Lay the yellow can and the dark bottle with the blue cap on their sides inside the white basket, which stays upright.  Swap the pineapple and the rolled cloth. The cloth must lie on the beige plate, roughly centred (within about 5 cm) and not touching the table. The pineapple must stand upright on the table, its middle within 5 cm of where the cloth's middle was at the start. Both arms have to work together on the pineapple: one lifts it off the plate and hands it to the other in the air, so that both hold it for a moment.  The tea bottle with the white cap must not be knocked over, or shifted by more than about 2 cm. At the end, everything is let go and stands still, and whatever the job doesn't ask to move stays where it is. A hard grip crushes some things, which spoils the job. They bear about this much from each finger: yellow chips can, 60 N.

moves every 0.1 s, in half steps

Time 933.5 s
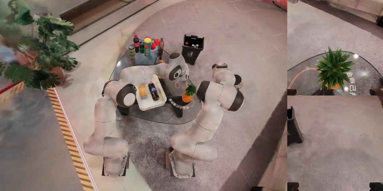C561 R677761436535577553585499447078e596666345 L587743419548587491481500402078e470673353

done
